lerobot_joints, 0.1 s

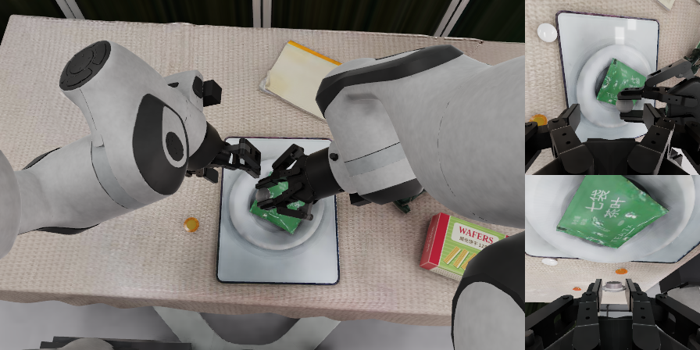R joints -10 3 21 -155 74 129 -17, 329 -41 94, -12 75 -65, -99 -16 0, 27. L joints -22 -11 -7 -158 -51 151 -31, 345 17 145, 1 -42 -91, 2 -91 42, 71. Camera 82 -50 825, 36 3 -93, 7 -100 0
{"right_j1.pos": -9.8, "right_j2.pos": 3.1, "right_j3.pos": 21.2, "right_j4.pos": -155.4, "right_j5.pos": 73.8, "right_j6.pos": 129.5, "right_j7.pos": -17.1, "right_grip.pos": 32, "left_j1.pos": -22.3, "left_j2.pos": -11.5, "left_j3.pos": -7.5, "left_j4.pos": -158.5, "left_j5.pos": -51.4, "left_j6.pos": 150.6, "left_j7.pos": -31.2, "left_grip.pos": 83}

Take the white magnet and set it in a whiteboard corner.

{"right_j1.pos": -12.3, "right_j2.pos": 4.7, "right_j3.pos": 18.6, "right_j4.pos": -154.0, "right_j5.pos": 58.2, "right_j6.pos": 122.8, "right_j7.pos": -19.7, "right_grip.pos": 0, "left_j1.pos": -18.3, "left_j2.pos": -11.4, "left_j3.pos": -11.3, "left_j4.pos": -163.2, "left_j5.pos": -36.2, "left_j6.pos": 154.9, "left_j7.pos": -41.6, "left_grip.pos": 100}
